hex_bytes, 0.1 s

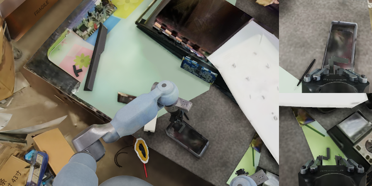R 483 1315 82, 37 91 21, 48 0 -88, 33. L 198 1298 328, 31 94 -17, -49 0 -87, 12. Camera 1669, 0 94 35, 100 0 0

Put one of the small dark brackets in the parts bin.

800800800800800800AFA7FC7F07F3800800800FFF
